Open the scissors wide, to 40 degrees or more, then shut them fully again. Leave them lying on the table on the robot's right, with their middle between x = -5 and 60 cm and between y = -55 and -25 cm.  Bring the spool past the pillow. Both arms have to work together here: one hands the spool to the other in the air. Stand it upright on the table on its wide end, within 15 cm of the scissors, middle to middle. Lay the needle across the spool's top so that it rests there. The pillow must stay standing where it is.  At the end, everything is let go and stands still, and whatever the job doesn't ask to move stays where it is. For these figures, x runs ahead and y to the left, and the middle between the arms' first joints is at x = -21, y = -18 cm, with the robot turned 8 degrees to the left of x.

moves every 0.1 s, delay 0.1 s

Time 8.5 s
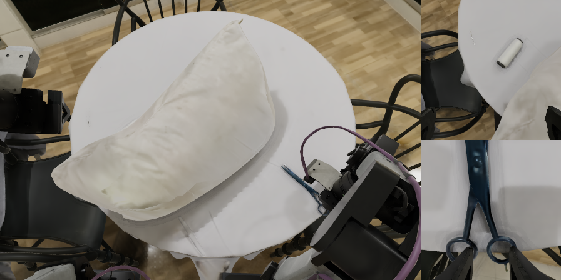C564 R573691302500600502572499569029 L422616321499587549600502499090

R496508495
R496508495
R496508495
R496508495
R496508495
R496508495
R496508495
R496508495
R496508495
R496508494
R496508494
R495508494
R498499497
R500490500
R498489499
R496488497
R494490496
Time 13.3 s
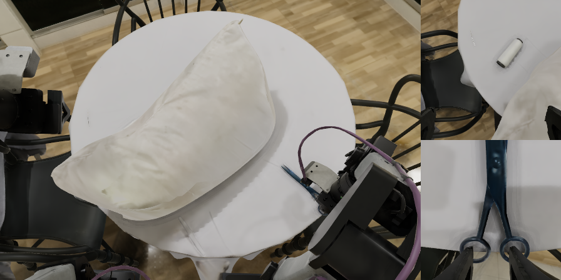C564 R571691301499600500573501569029 L422616321499587549600502499090

R504508501
R504507501
R504507501
R504506501
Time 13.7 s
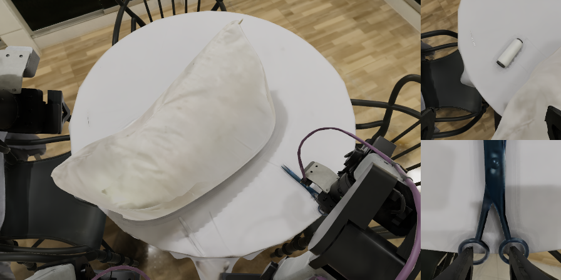C564 R571691301499600501573500569029 L422616321499587549600502499090

R503507500
R503507500
R503507500
R503505500
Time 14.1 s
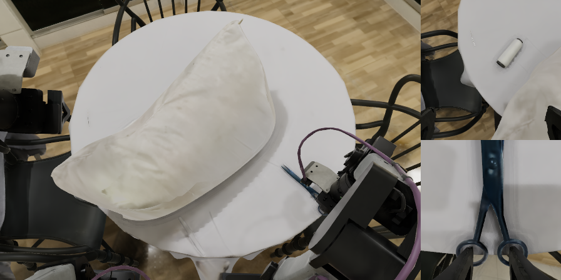C564 R571692301499600501573500569029 L422616321499587549600502499090

R502503500
R502502500
R502502500
R502502500
R502502500
R502502500
R502502500
R502502500
R502502500
R502502500
R502500500
R502498501
R500498502500500499510
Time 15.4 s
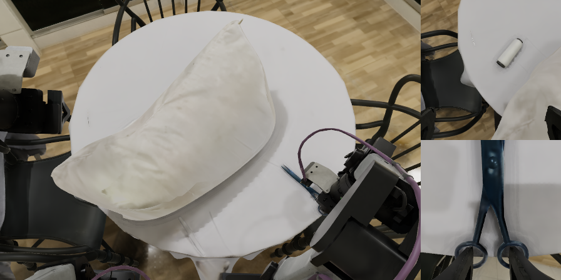C564 R571692301499600501572500569029 L422616321499587549600502499090

R499498503500500499510
R499498505500500499516
R500498506500501499511
R498498506500501499516
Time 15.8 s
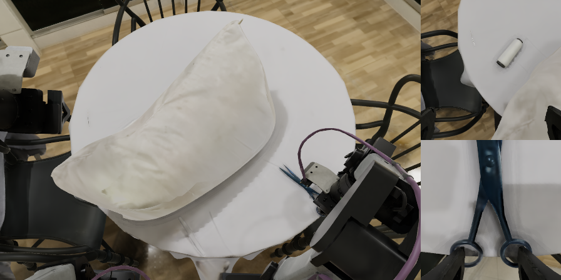C564 R571692301499600500572501569046 L422616321499587549600502499090

R497498507500501499510
R497498508500501499515
R497498508500501499511
R498498508500501499516
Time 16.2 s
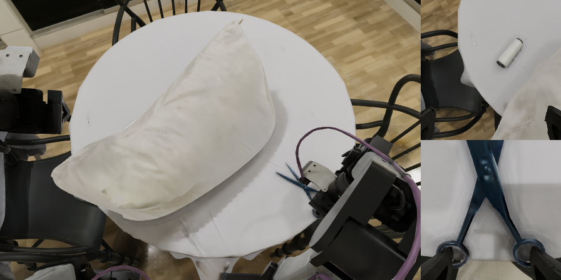C564 R570692302499600500572501569066 L422616321499587549600502499090

R498498508500501499511
R498498508500501499516
R498498509500501499511
R499498508500501499506
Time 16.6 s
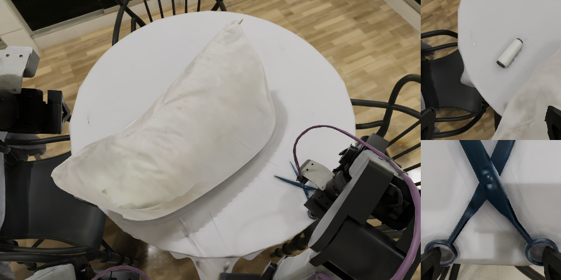C564 R569692303499600500572501569086 L422616321499587549600502499090

R500499507
R501499505
R501498505
R501498505
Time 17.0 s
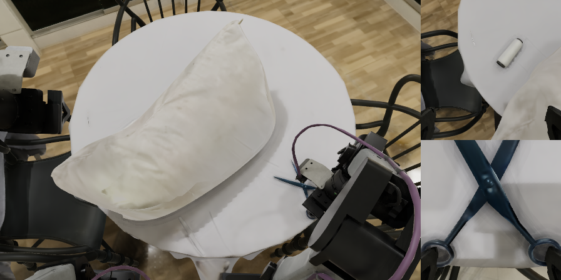C564 R568692303499600500572501569089 L422616321499587549600502499090

R501498505
R501498504
R501499503
hold
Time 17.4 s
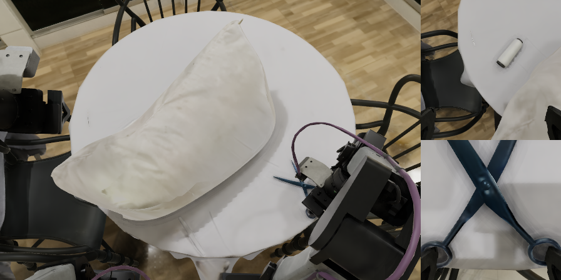C564 R568692304499600500573501569089 L422616321499587549600502499090

hold
hold
hold
hold
R500500499500500500460
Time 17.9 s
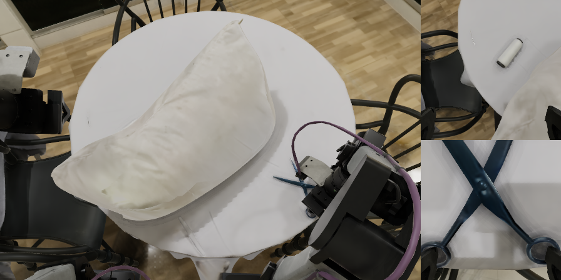C564 R568692305499600500573500569089 L422616321499587549600502499090

R500500499500500500460
R500500500501500500460
R500500500501500500461
R500501500501500500470
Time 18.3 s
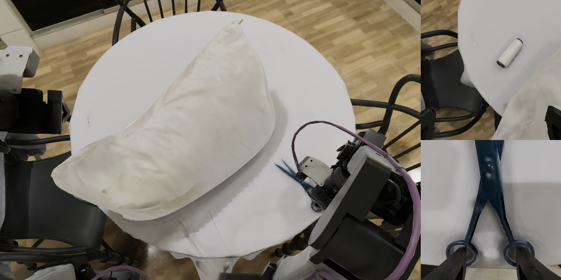C564 R568692304499600500573501568031 L422616321499587549600502499090

R500501501501500500489
R500501501
hold
R500501500501500500506 L502509507497504499495
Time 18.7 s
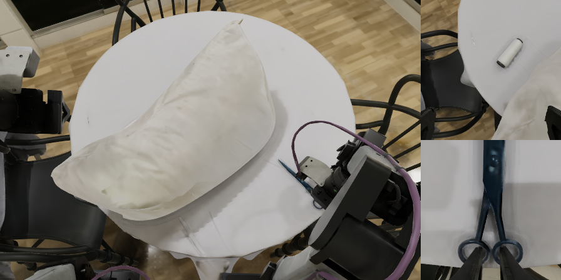C564 R568692304499600500573501568014 L422616321499587549600502499090

R500501501501500500506 L503518513493508499495
R500499500 L505530521489513498491
R499498499 L508535526488517497493
R499497499 L508526521491515497500
